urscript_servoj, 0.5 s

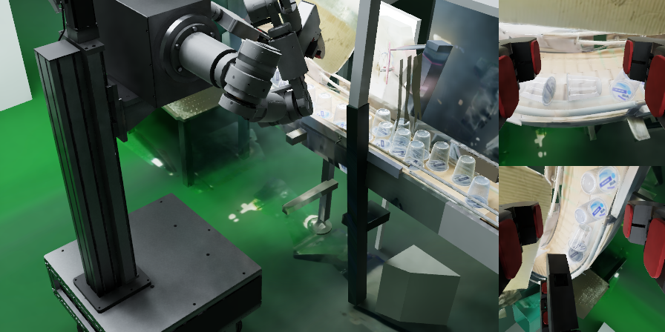R joints 148 -110 50 110 15 -126 -47, 584 -101 202, 56 31 -77, -76 -19 -63, 106. L joints -101 -115 162 -119 46 107 -34, 647 95 185, 80 -17 -58, -23 -97 -2, 106. Torso joints 506. Base. Head 0 41. Camera -695 -1309 1121, 52 61 -59, 76 -65 0
servoj([2.5910, -1.9281, 0.8753, 1.9234, 0.2687, -2.2066, -0.8265]) # right
rq_move(0) # right
servoj([-1.7603, -1.9996, 2.8266, -2.0719, 0.7977, 1.8638, -0.5947]) # left
rq_move(0) # left
set_torso([0.506])
set_base([0.000, 0.000, 0.0000])
set_head([0.0000, 0.7177])

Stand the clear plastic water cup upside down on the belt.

servoj([-2.1346, -2.0126, 2.5610, -1.7066, 0.2281, 1.9683, -0.8183]) # left
set_base([0.000, 0.000, -0.0004])
set_head([-0.0001, 0.7167])
